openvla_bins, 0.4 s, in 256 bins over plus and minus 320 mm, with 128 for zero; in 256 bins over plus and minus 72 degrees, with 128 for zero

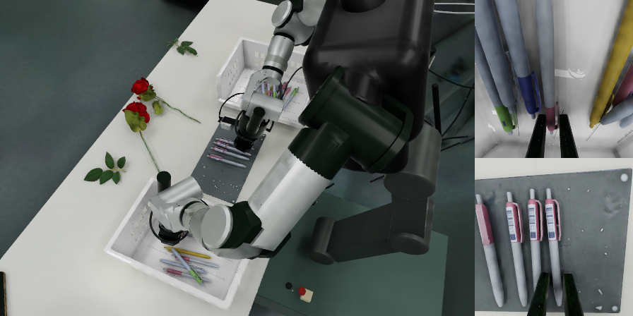R 26 -46 1214, -19 46 87, 43 -75 50, 16. L -195 221 1037, -17 51 85, -24 81 -53, 14. Camera 1007, 0 -55 -84

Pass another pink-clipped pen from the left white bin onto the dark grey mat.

128 128 127 128 128 128 43 128 126 127 128 128 128 0
